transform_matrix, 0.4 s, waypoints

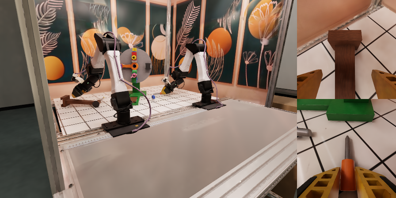R 381 -234 19, 41 70 -58, 86 -50 0, 21. L 449 423 75, 44 60 -67, 80 -59 0, 75. Camera -667 608 328, 80 -54 -26, -55 -83 0
right matrix: 0.289 0.864 0.412 0.381 0.504 -0.503 0.702 -0.234 0.814 0.005 -0.582 0.019; gripper: 0.021
left matrix: 0.398 0.804 0.441 0.449 0.540 -0.594 0.596 0.423 0.742 0.001 -0.671 0.075; gripper: 0.075

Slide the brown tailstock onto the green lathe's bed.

right matrix: 0.284 0.863 0.418 0.383 0.502 -0.506 0.702 -0.236 0.817 0.011 -0.577 0.019; gripper: 0.009
left matrix: 0.395 0.812 0.430 0.467 0.544 -0.584 0.602 0.454 0.740 -0.004 -0.672 0.032; gripper: 0.076
